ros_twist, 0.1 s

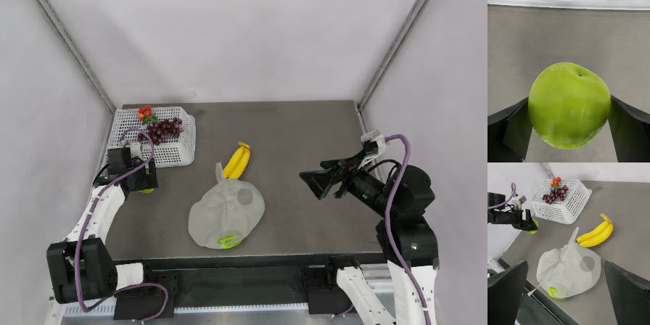R 204 -187 409, 77 63 -14, 52 -74 -43, 87. L 327 338 105, 58 5 -81, 9 -100 0, 76. Camera -90 -1 969, 49 -2 -87, -3 -100 1

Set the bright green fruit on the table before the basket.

right_twist: {linear: {x: 0.000, y: 0.000, z: 0.000}, angular: {x: 0.00, y: 0.00, z: 0.00}}
right_gripper: {position: 0.087}
left_twist: {linear: {x: -0.002, y: 0.000, z: -0.025}, angular: {x: -0.02, y: 0.03, z: -0.01}}
left_gripper: {position: 0.036}
